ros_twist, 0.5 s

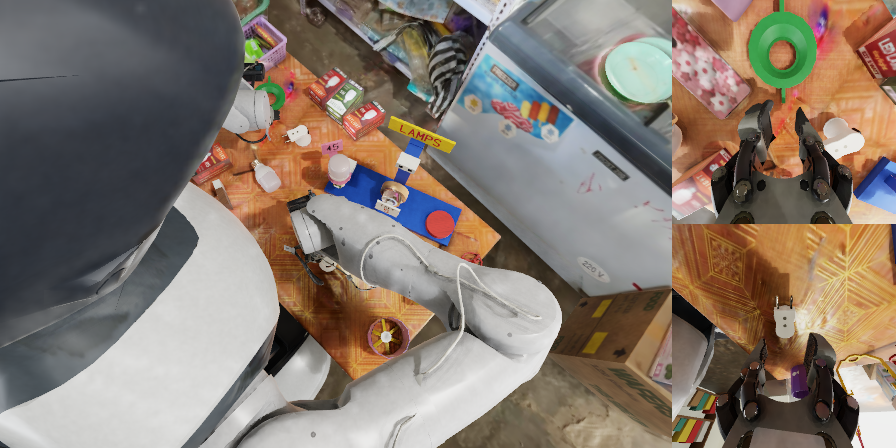R 237 -46 87, 0 0 -100, 92 -38 0, 54. L 391 349 56, 35 35 -87, 72 -70 1, 27. Camera 128 -177 925, 20 19 -96, 71 -71 1

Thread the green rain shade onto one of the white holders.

right_twist: {linear: {x: -0.003, y: 0.001, z: -0.044}, angular: {x: 0.00, y: 0.00, z: 0.00}}
right_gripper: {position: 0.054}
left_twist: {linear: {x: 0.014, y: 0.016, z: -0.038}, angular: {x: 0.00, y: 0.00, z: 0.00}}
left_gripper: {position: 0.028}
